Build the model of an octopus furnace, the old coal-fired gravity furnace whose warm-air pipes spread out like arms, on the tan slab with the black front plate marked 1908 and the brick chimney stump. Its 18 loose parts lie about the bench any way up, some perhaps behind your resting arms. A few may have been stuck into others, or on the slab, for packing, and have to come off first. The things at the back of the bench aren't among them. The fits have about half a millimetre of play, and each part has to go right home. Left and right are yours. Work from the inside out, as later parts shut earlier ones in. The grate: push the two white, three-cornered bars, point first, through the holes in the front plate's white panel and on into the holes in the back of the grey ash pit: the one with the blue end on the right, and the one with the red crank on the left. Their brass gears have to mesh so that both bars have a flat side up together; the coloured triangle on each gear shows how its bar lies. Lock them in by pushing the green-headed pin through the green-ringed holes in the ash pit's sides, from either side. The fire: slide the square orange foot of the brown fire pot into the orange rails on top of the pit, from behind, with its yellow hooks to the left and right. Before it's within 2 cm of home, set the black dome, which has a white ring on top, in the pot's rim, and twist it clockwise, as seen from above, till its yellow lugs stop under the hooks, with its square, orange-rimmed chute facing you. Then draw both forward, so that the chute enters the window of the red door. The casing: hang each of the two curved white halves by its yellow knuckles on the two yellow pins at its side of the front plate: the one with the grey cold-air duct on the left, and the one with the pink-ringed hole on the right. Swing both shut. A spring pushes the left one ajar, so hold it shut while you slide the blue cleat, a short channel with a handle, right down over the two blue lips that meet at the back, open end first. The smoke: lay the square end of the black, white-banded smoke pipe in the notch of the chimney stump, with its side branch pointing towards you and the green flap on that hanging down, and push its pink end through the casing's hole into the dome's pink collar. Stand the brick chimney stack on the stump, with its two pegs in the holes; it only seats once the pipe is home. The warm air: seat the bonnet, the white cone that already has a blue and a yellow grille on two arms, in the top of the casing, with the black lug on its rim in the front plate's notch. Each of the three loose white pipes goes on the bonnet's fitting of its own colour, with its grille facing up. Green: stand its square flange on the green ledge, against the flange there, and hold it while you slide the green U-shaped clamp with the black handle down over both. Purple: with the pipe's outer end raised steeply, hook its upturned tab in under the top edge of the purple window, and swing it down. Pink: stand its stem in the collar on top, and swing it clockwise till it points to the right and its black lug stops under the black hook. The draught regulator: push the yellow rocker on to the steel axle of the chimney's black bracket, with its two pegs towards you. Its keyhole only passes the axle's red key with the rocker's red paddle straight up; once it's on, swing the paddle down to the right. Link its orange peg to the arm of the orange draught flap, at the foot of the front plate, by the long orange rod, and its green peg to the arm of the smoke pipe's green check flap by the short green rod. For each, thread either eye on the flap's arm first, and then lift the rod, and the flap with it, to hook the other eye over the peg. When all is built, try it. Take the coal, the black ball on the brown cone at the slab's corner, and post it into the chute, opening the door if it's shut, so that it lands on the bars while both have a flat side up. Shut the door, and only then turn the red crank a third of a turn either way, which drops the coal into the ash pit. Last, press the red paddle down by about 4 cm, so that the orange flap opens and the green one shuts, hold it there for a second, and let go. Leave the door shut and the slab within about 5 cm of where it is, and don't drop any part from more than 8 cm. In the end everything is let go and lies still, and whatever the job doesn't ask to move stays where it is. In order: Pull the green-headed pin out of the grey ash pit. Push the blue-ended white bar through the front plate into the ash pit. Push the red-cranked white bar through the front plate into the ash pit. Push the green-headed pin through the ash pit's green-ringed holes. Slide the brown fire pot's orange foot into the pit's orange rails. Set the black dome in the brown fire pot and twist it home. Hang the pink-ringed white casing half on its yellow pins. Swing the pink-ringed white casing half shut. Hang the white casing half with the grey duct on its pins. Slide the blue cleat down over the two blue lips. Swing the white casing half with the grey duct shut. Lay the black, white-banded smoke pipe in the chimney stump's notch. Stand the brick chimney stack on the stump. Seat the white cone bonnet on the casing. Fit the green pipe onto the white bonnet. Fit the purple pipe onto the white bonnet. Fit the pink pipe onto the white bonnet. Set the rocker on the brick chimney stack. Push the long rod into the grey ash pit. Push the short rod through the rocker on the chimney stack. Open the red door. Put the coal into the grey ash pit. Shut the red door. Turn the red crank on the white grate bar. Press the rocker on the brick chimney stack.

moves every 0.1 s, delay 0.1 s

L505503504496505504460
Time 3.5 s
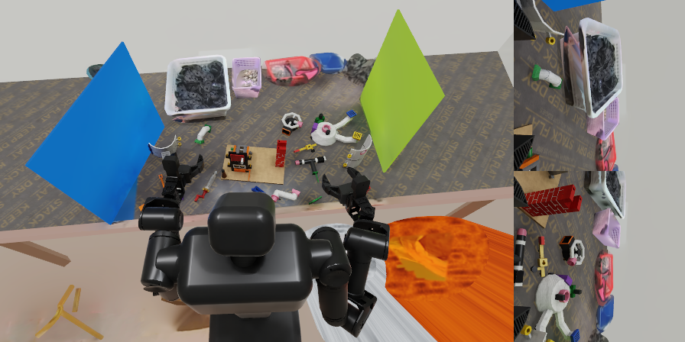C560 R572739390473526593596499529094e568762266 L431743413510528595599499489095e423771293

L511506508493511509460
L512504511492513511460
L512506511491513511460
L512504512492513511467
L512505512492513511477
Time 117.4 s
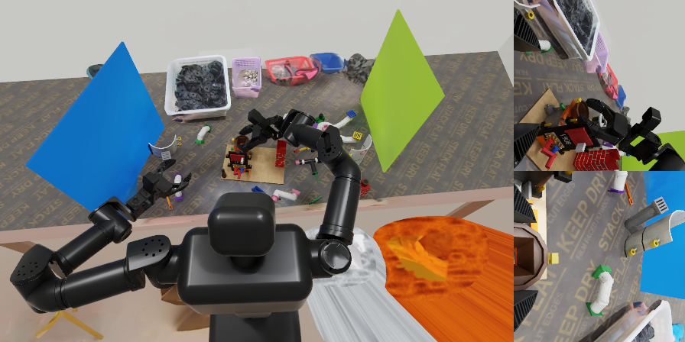C560 R477767441422562509511499599070e564693368 L428742396556523580576525440077e361694276

R499500494
R499500495
R499500497
hold
hold
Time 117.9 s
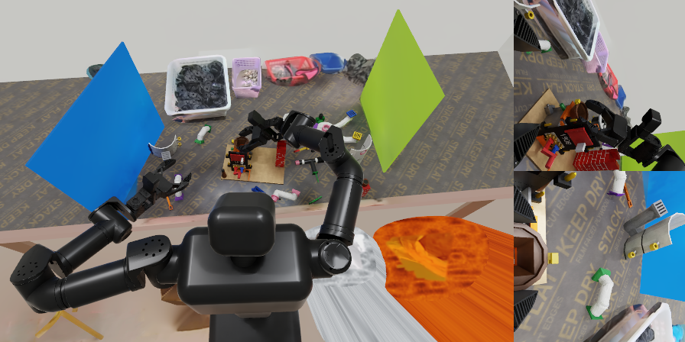C560 R477767440422561509511500599070e566693368 L428742396556523580576525440077e361694276

R499500499500500500516
R499500500500500500516
R500500500500500500514
R500500500500500500507
hold
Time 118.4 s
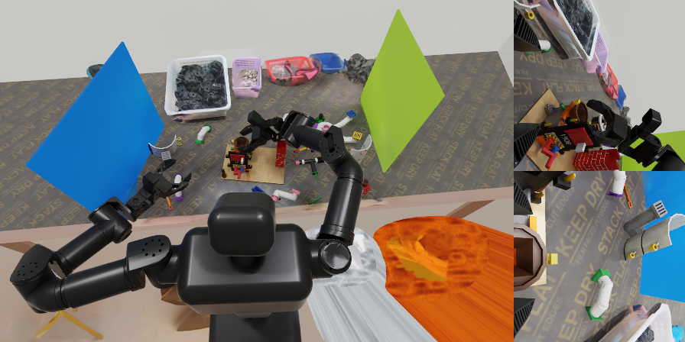C560 R476767439422561509511499599084e566692368 L428742396556523580576525440077e361694276

hold
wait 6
R506496500
R511492499
R514489500
R513489499
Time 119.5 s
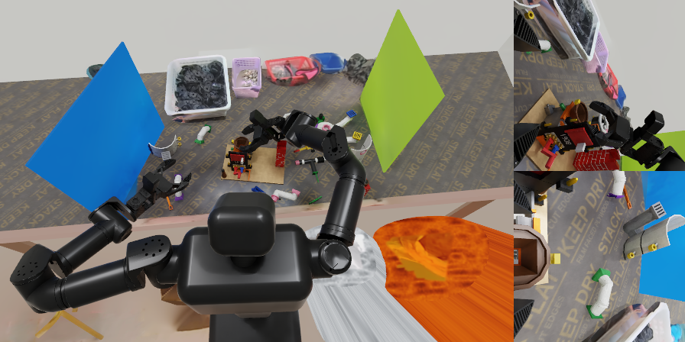C560 R479765439421561509511500599085e568691367 L428742396556523580576525440077e361694276

R514490499
R514490499
R518490511503502498462
R522489522506503497462
R524488527507504497468
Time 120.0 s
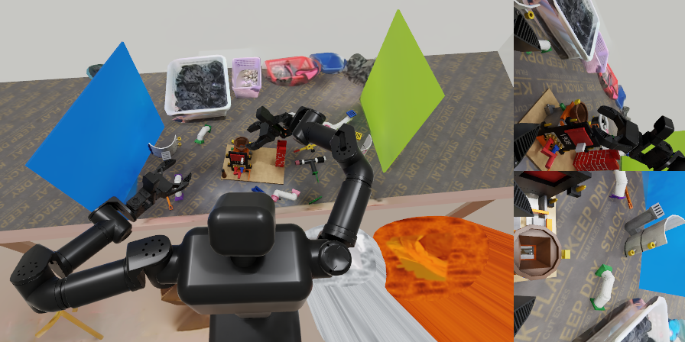C560 R486760441423562511512497599071e573687365 L428742396556523580576525440077e361694276

R525488527507505496485
R526488528507505496500
R525488527507505496500
R525490527507505496500
R525489527507504496500
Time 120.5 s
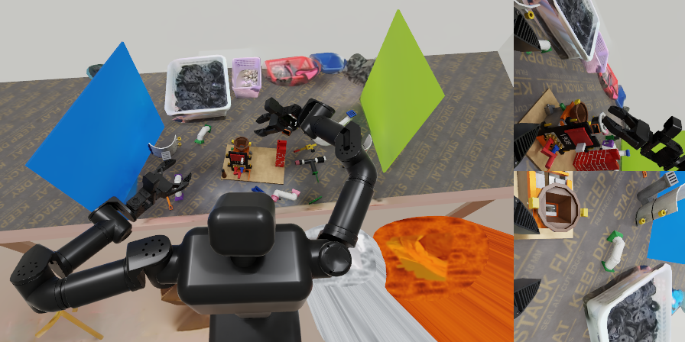C560 R499755454429565525519484597048e575685364 L428742396556523580576525440077e361694276

R525489527507504496500
R525488527507505496500
R524488527507505496500
R523489526507504496500
R526494523508505496500
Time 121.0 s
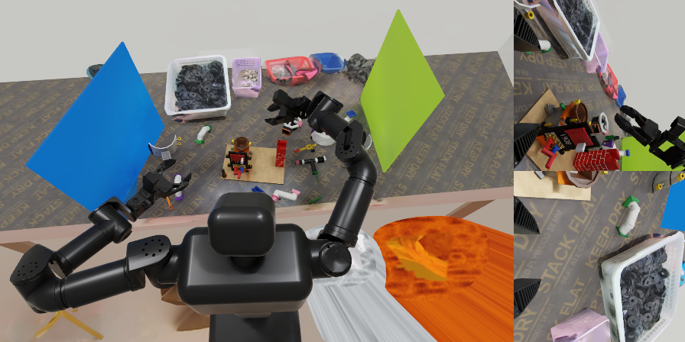C560 R513749468437567539525470592048e575684364 L428742396556523580576525440077e361694276

R531499521509506495500
R532502517508505495500
R529509508508504496500e517504494
R530517501508505496500
R528522495506505496500
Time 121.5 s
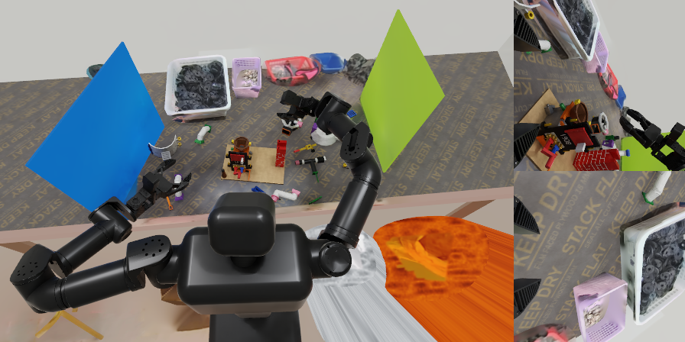C560 R527751475446565554530455584048e579685362 L428742396556523580576525440077e361694276

R526523493506504496500
R527522493507504496500
R527523493506504496500
R526524492506504496500
R527524493506505496500
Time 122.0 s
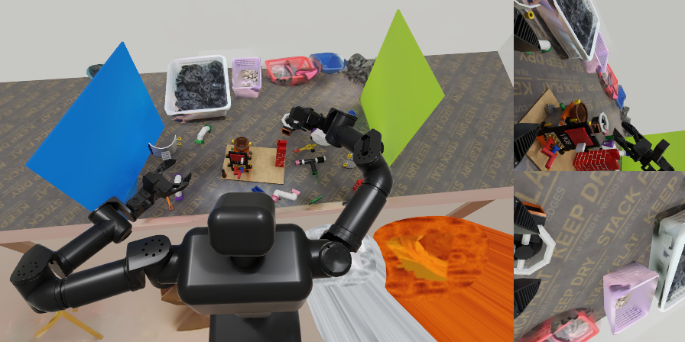C560 R541762472456561566533442575048e588686358 L428742396556523580576525440077e361694276

R525524492505504496500
R515515495503502498500
R513512496503502499500
R513511497504502498500
R513513495502502498500
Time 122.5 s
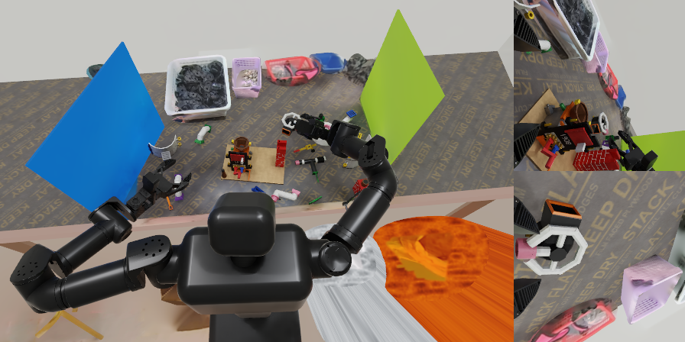C560 R551770470464557574534434567048e593689355 L428742396556523580576525440077e361694276

R510510496502502499500
R509507498502502499500
R507508497
R506506498501501499500
R506505498
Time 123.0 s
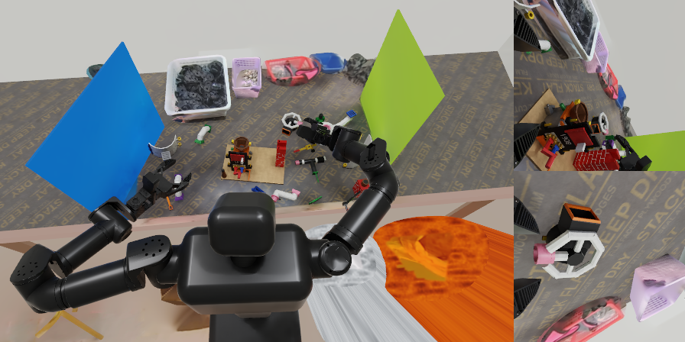C560 R555774469467555577534431564048e594691354 L428742396556523580576525440077e361694276

R506505498501501499500
R506505498
R505505498501500499500e504505497
R503503499e504505497
hold
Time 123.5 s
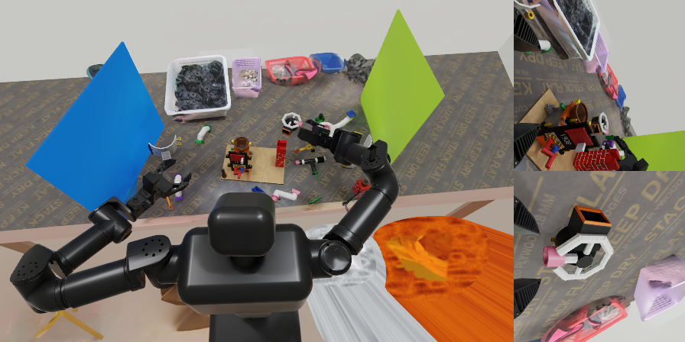C560 R557776468469554578533429562048e595692354 L428742396556523580576525440077e361694276

hold
hold
hold
R497505507
R494510514
R492510515
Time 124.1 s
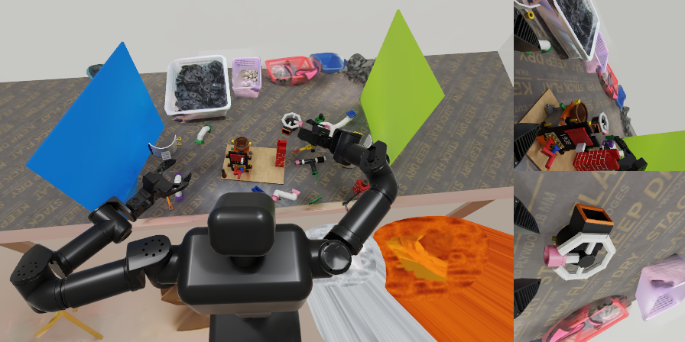C560 R557777470469554578533429562048e594694355 L428742396556523580576525440077e361694276

R496507511
R497505509
R496505508
R496504508
R497503506
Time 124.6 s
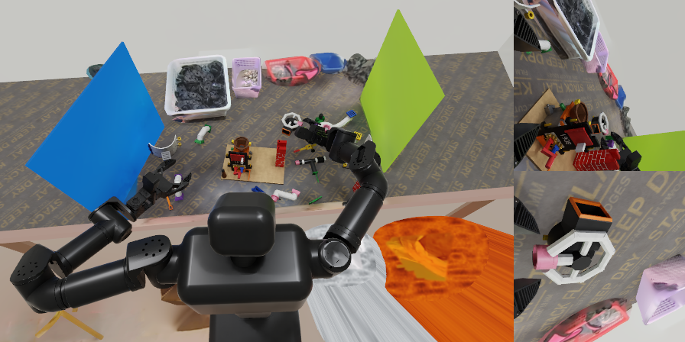C560 R555781475469554578533429562048e589699358 L428742396556523580576525440077e361694276

R497502506
R497502505
R497503505
R497503505
R497501503
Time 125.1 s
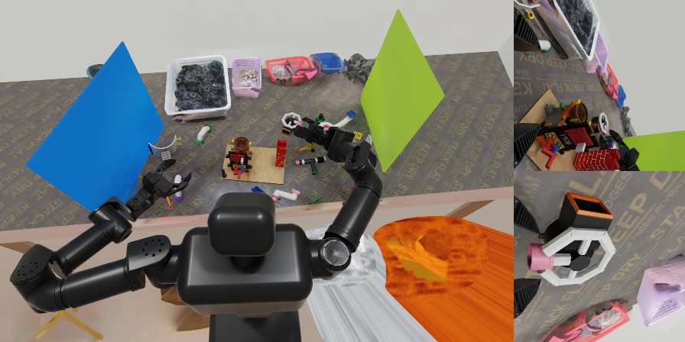C560 R554783478469554578533429562048e586702360 L428742396556523580576525440077e361694276

R499499502
hold
hold
R498499500
R498499500
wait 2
R499499500500501500460
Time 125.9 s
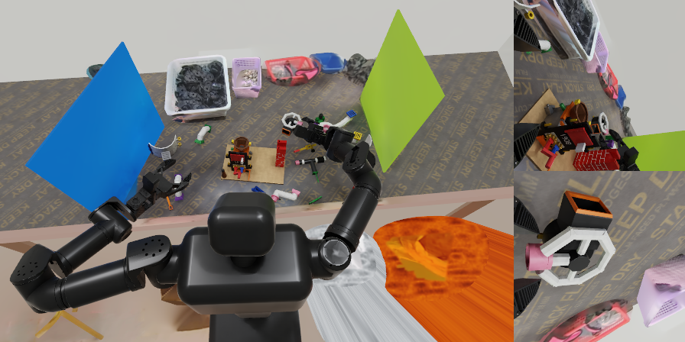C560 R554783478469554578533429562048e585703360 L428742396556523580576525440077e361694276

R499499500500501499460
R500500500500500499462
R500500500501500500473
R501500501501500500473
R501500500500500500473
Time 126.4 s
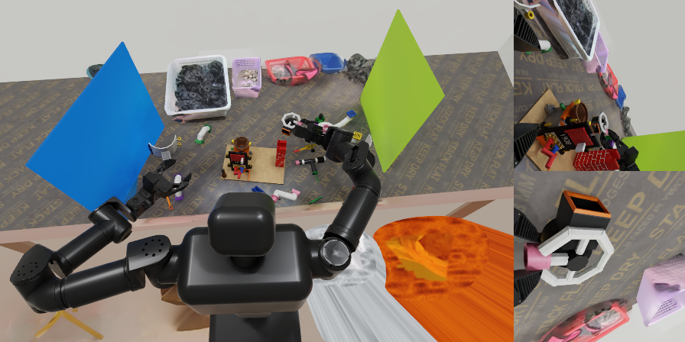C560 R554783478469554579533429562028e585702360 L428742396556523580576525440077e361694276

hold
hold
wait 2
R495478497500498500490
R490456493500496500490
R474448488501491501490
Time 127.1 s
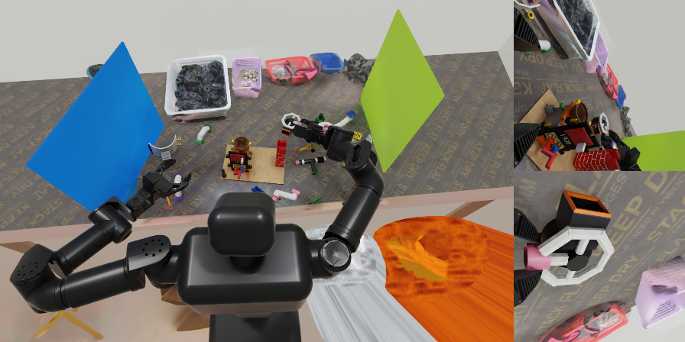C560 R553779476468555577532429563028e587699359 L428742396556523580576525440077e361694276

R461457480501487501490
R455465474500485500490
R457464475500485500490
R456464475501485501490
R456466474501484501490
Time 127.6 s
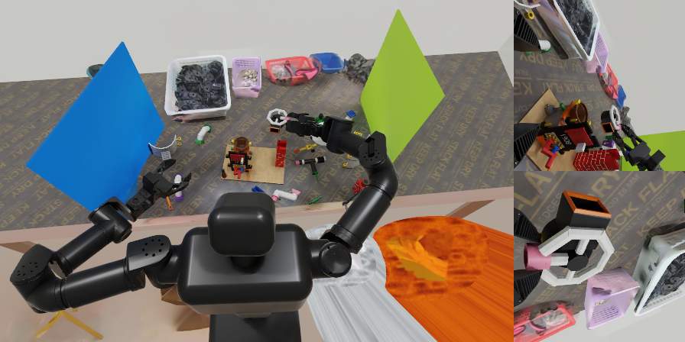C560 R533758466451554568516429569028e591684356 L428742396556523580576525440077e361694276

R461476477500486501490
R467484482500489501490
R468489482500489500490e499500501
R477491487501492500490e500501500
R477492488500492501490
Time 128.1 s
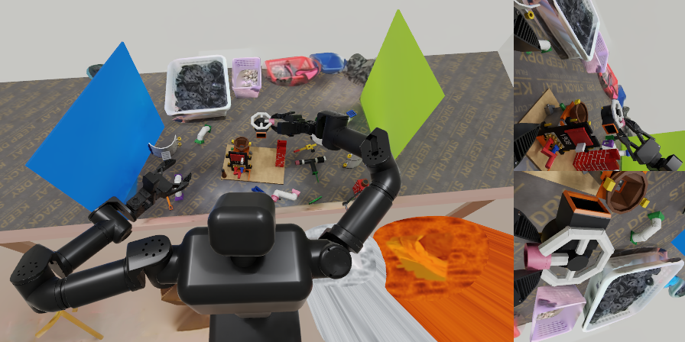C560 R515750456437555555501429571028e591680355 L428742396556523580576525440077e361694276

R473495484500490500490
R467494482501489501490
R477496487500492501490
R478498487499493500490
R477497488500492500490
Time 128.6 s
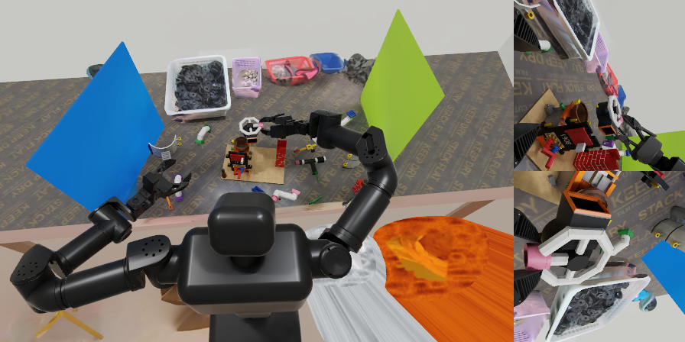C560 R503748449429554545490430570028e588680357 L428742396556523580576525440077e361694276

R476496487501492501490
R482498491500494500490
R486499492500495500490
R491502496
R497506499
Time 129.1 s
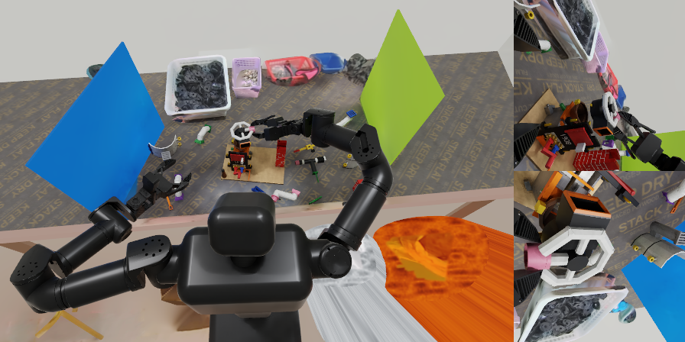C560 R494747444424554537482429568028e585680359 L428742396556523580576525440077e361694276

R498508500
R498506500
R498506500
R499506500
R499506500
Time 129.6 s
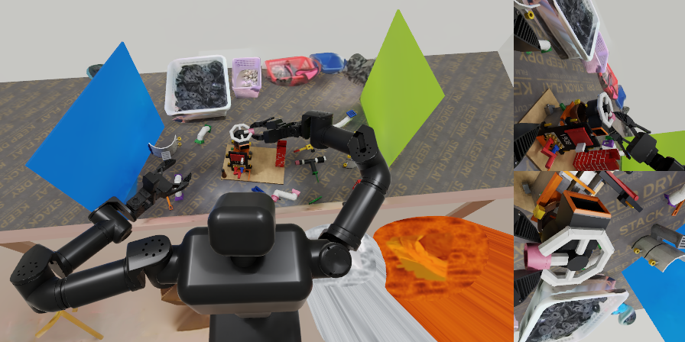C560 R493751443424554537482429568028e584682359 L428742396556523580576525440077e361694276

R499505500
R498502500
hold
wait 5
R499502501500499500490
R498504501500498500490
